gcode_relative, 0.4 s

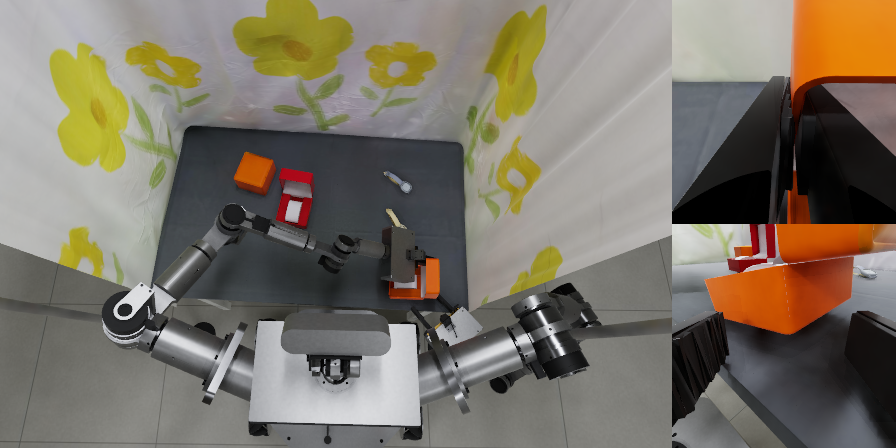R 135 -263 22, 75 64 -14, 65 -76 0, 72. L 239 -263 119, -2 -84 -54, -100 3 -1, 2. Camera -27 -3 1301, 30 1 -95, 3 -100 0

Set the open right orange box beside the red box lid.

T2 G91 G1 X8.8 Y17.0 Z10.9 A-0.1 B0.1 C-0.1 S0.0
